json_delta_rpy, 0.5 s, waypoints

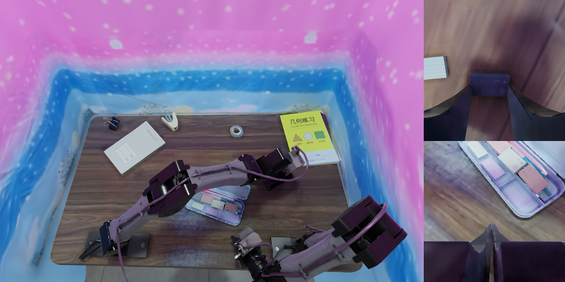R 23 -77 49, 75 58 -33, 60 -80 -2, 0. L 246 -232 20, 29 -58 -76, -90 -43 -2, 42. Camera -90 -18 891, 49 2 -87, 3 -100 -1

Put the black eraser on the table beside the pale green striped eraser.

{"right": {"position": {"x": 0.1, "y": 0.0, "z": 0.0}}, "left": {"position": {"x": 6.8, "y": -5.9, "z": 3.9}, "rotation": {"roll": -1.5, "pitch": 0.5, "yaw": -0.5}, "grip": 0.36}}
